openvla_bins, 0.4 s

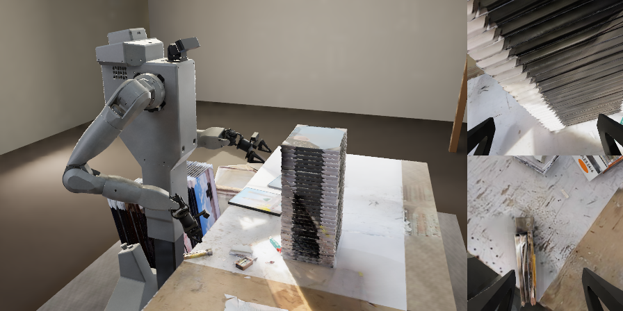R -165 386 1923, 44 80 40, 27 30 -91, 59. L 166 4 2098, 87 46 -16, -44 60 -67, 90. Camera 1142, 0 -94 -34

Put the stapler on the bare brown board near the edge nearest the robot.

118 143 144 132 119 137 170 128 128 128 128 128 128 253
